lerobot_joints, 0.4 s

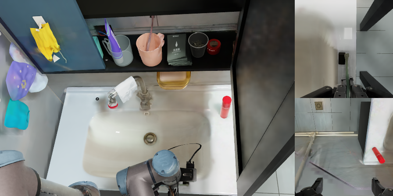R joints 44 -127 110 -94 -70 -41, 371 -367 427, 50 0 -87, 2 100 1, 88. L joints 22 -97 145 -139 -90 -157, 241 63 37, 1 -2 -100, -100 0 -1, 7. Camera -1 -8 1181, 47 15 -87, 7 -99 -13
{"right_j1.pos": 43.6, "right_j2.pos": -127.4, "right_j3.pos": 109.9, "right_j4.pos": -93.6, "right_j5.pos": -69.6, "right_j6.pos": -40.6, "right_grip.pos": 100, "left_j1.pos": 21.9, "left_j2.pos": -97.5, "left_j3.pos": 144.9, "left_j4.pos": -139.0, "left_j5.pos": -90.5, "left_j6.pos": -157.3, "left_grip.pos": 8}

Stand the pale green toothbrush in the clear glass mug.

{"right_j1.pos": 43.6, "right_j2.pos": -127.4, "right_j3.pos": 109.9, "right_j4.pos": -93.6, "right_j5.pos": -69.6, "right_j6.pos": -40.6, "right_grip.pos": 100, "left_j1.pos": 22.4, "left_j2.pos": -97.9, "left_j3.pos": 144.2, "left_j4.pos": -139.9, "left_j5.pos": -89.5, "left_j6.pos": -157.9, "left_grip.pos": 0}
